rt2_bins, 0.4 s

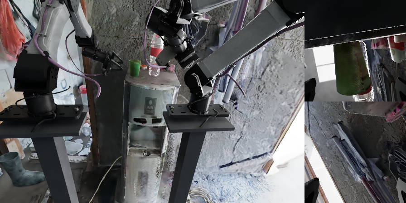R 208 -226 165, 69 -49 -54, 73 44 52, 89. L 461 31 56, 6 -93 -38, 99 0 15, 90. Camera -415 -1 286, 88 -16 -46, -14 -99 7

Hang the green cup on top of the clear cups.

0 128 128 128 128 128 128 0 130 123 123 119 145 127 0
